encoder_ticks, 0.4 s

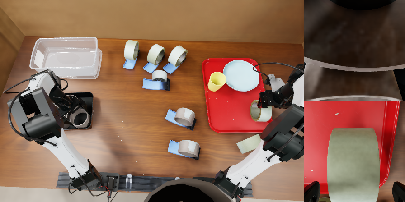R joints -34 119 99 -69 0 -36, 337 -475 112, 2 -1 -100, 3 -100 1, 72. L joints 29 122 82 -75 9 -19, 267 362 48, -28 -33 -90, 76 -65 -1, 80. Camera 0 13 908, 39 2 -92, 5 -100 0
1657,3402,3180,1268,2052,1635,72,2380,3435,2986,1197,2146,1829,80

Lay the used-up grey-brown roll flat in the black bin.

1658,3411,3180,1264,2053,1637,73,2380,3436,2986,1197,2146,1831,39
